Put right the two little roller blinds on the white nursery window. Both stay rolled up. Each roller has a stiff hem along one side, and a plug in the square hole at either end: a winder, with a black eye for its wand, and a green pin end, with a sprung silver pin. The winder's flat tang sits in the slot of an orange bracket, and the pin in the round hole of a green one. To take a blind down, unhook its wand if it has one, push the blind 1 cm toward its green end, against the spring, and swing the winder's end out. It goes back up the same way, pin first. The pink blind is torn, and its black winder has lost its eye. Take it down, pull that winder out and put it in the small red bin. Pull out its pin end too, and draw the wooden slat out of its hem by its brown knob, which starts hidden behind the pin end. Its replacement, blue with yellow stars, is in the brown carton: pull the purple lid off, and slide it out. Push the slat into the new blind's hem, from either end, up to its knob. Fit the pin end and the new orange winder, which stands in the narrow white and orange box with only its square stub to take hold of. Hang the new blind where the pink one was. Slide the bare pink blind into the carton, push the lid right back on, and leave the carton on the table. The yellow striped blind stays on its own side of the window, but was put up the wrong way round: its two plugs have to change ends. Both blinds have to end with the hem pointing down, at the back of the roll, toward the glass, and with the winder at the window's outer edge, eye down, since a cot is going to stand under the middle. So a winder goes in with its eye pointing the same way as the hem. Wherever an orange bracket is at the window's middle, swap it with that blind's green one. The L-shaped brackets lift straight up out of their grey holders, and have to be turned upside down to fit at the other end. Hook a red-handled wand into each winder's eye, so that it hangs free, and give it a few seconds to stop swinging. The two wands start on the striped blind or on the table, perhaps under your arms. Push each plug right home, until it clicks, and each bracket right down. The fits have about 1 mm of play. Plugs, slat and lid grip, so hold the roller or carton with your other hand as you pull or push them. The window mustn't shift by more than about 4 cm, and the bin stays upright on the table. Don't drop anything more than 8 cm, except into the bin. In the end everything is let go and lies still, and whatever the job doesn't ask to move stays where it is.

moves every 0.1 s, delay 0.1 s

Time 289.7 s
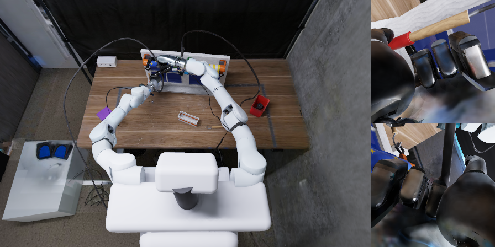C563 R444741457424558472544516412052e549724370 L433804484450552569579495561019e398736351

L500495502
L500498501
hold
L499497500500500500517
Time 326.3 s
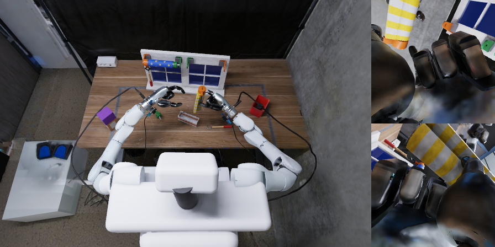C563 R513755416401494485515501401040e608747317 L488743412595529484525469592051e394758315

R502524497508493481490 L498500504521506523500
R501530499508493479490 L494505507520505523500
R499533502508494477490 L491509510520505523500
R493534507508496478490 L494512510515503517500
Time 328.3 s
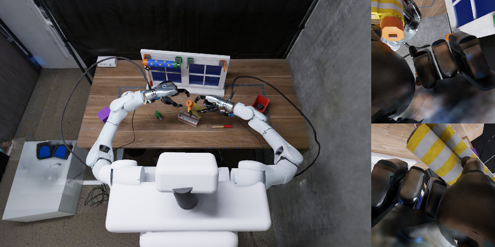C563 R509778418417551476532508406040e608741326 L492753415567574498555453569052e393750331

L513514501
L511512499
L509510499
L506508499
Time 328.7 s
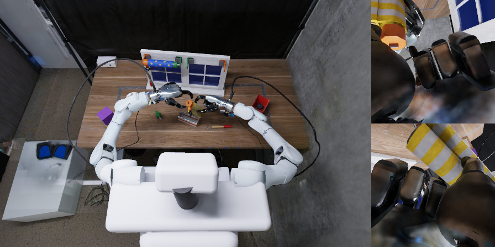C563 R509778418417551476532508406040e608741326 L496757416566575497556453568052e396752332

L504507498
L503504497499501500485
L503501496499501500485
L502500496500500500469
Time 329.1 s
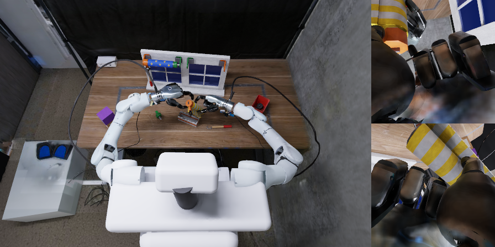C563 R509778419417551476532508406040e608741326 L497759416566575496556454569041e397753332

L502500497500500500475
L501500497500501500479
L501500498500501500479
L501500498500501500479
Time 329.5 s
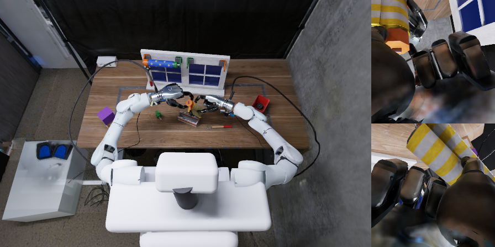C563 R509778419417551477532508406040e608741326 L498759415566575496556454569036e397753332

L501500498
L501500498
L501500498
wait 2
L495489496
L490479494
R502502502 L487472494
R503503502 L486471494
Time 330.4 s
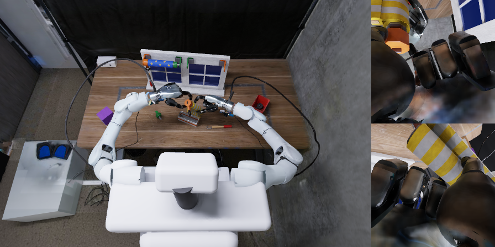C563 R508777418417551476533508406040e608741326 L495754413566575495557454569036e394751331

R502492500498501504490 L484476495
R501481497496501510490 L482481498500498500490
R503467497494503517490 L484482498497498495490
R505459498493504521490 L486483497496498492490
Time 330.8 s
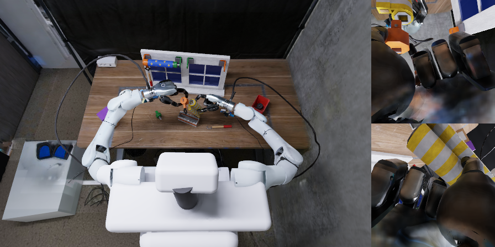C563 R509772418412541476529507405040e608742325 L490744410568573494556453569036e389747329

R505454501493505524490 L491484498493498488490
R503452503493506526490 L496482499491497484490
R503453506491507527490 L500484503489495481490
R505455508490507528490 L502485505487494478490
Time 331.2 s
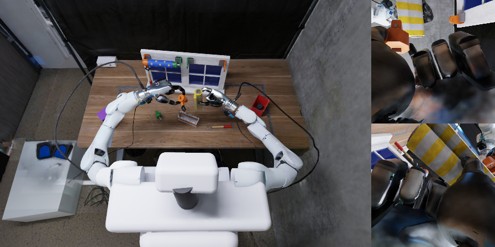C563 R512754420402505482518504402040e608745321 L488736408582557488544451575036e389750324

R509460511490508528490 L501488508486493477490
R512464512489508528490 L499491512485492476490
R516472513487508528490 L495497517483491476490
R519476513486508528490 L494503519482490477490
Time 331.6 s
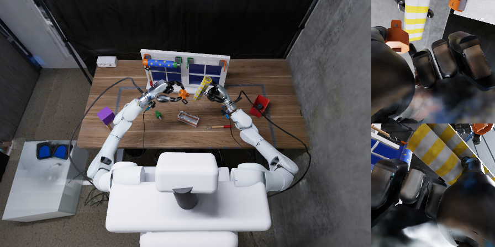C563 R517739426407464497506493400040e605751317 L488730412597522489520457588036e395758317

R522485513485507527490 L492513520481489478490
R524491513485507527490 L492519520481489478490
R524501513484507526490e485519483 L492527520481489480490
R522506511484507526490 L493532520481489482490
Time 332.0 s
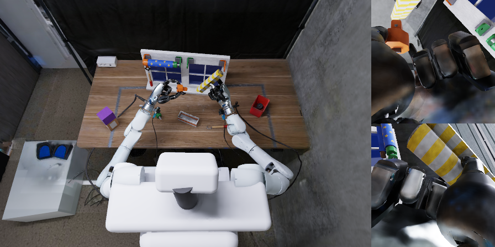C563 R527735433429433519502472404040e600757312 L485734420599488503495479598036e404767308

R518513509484506524490 L496537518481489485490
R513517508484505523490 L501538514482490487490
R504520506484505522490 L509533510486492489490
R497521504485504521490 L515528508489494491490
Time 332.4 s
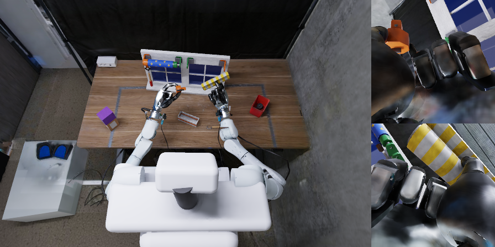C563 R534741437454421540506452412040e594763306 L483746427594472521480505598036e413772300

R488521502487503519490 L521521506491496495490
R483520501487502516490 L525515504493497498490
R485512499491501511490 L526505504497498499490
R491504498496501506490 L526501505
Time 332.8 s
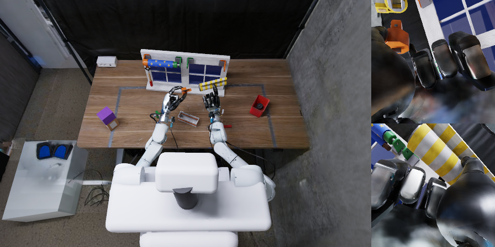C563 R530752439479423560517437425040e584770303 L492754429589466531474519595036e422775298

R498499499499501503490 L514502505
R499497499 L504504503
R500496499 L499504502
R501497499 L498502502
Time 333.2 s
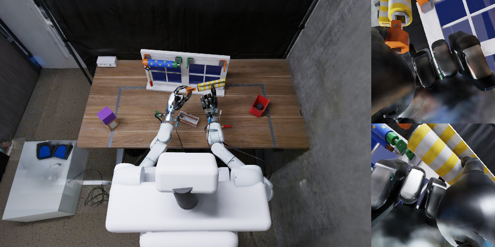C563 R528753439482424562519435426040e581771303 L498754430589466531474520595036e426776300

R501497499 L499502501
R500498499 L499502501
L499502501
L499501501
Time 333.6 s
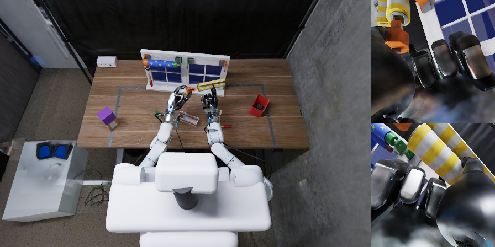C563 R528752439483424562519435426040e581771303 L498754430589466532474520594036e426776300

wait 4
L501500502501501499490
L503500503502501498490
L505500504502502498490
L507500503502502498490
L507500502
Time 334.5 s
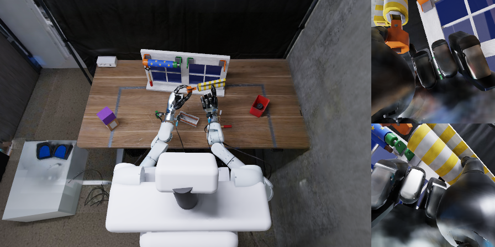C563 R528752439483424562519436426040e581771303 L498754432588464530475518595036e428776302

L508500501
L507500500
L506499500
L506499500
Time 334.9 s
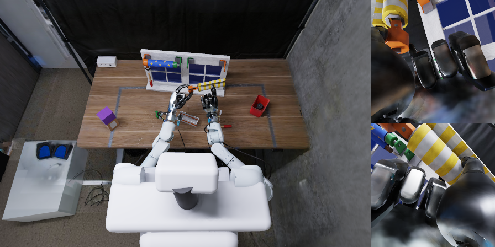C563 R528752439483423562519436426040e581771303 L500754433588463529476518595036e429776304

L507500501
L506501500
L504501500
L502501500
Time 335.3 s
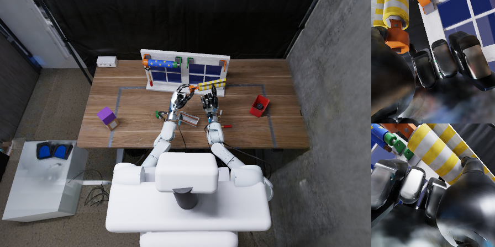C563 R529752439483423562519436426040e581771303 L502754433588462529476517595036e430776304

L502501500
L502501500
L502501500
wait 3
L503501501
L506501501
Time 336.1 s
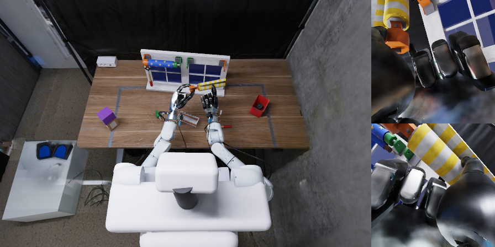C563 R529752439483424562519436426040e581771303 L502754433588463529476517596036e431776305

L507500502
R502498501 L507500502
R502498501 L507500502
R502499501 L507500502
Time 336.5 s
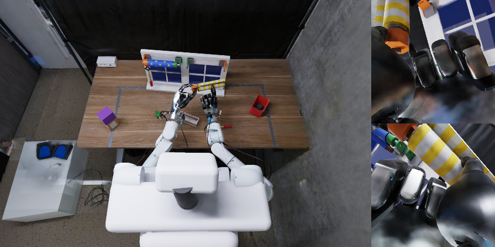C563 R528753439482424562519435426040e581771303 L505754434588463529476517596036e432776306

R502498501 L507500501
R501499501 L506500501
R500499500 L507500501
L508501501
